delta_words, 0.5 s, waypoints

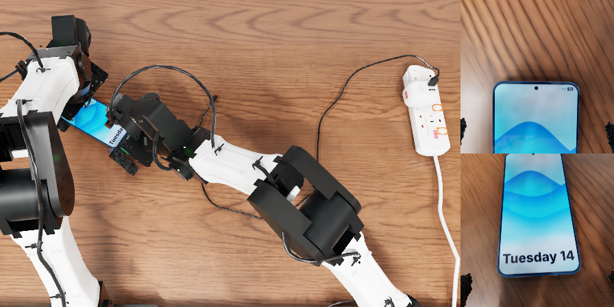R -209 847 347, -66 63 40, 52 1 85, 95. L -330 840 416, -35 92 20, 51 1 86, 94. Camera 889, 0 94 34, 100 0 0

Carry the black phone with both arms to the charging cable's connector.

R left 19 down 38 away 10 ccw 2 tipleft 1 L left 2 down 42 near 4 ccw 1
